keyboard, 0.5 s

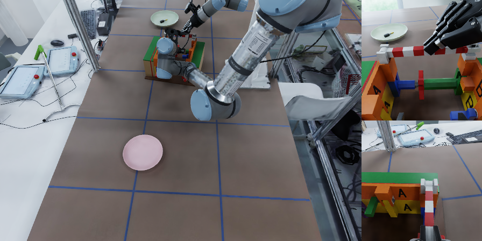R -2 829 1260, -70 71 12, 20 3 98, 14. L -37 861 1135, 14 65 74, 98 3 -20, 76. Camera 1026, 0 82 58, 100 0 0

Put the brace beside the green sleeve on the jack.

R> x14
